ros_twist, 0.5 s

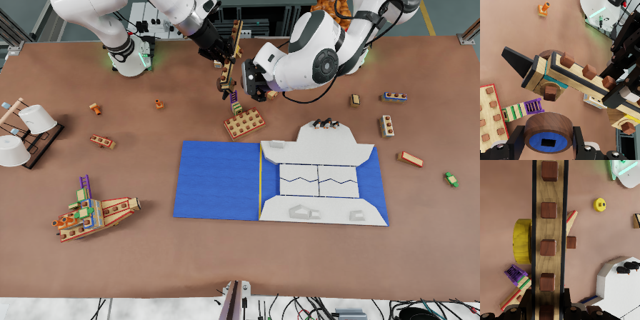R 228 -24 285, -4 49 -87, 19 86 48, 32. L 305 43 272, -48 -47 -74, -81 -8 58, 51. Camera 826 30 936, -33 -2 -94, 0 100 -2

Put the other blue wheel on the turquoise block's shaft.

right_twist: {linear: {x: -0.001, y: 0.000, z: 0.000}, angular: {x: 0.00, y: 0.00, z: 0.00}}
right_gripper: {position: 0.000}
left_twist: {linear: {x: 0.000, y: 0.000, z: 0.001}, angular: {x: 0.00, y: 0.00, z: 0.00}}
left_gripper: {position: 0.012}
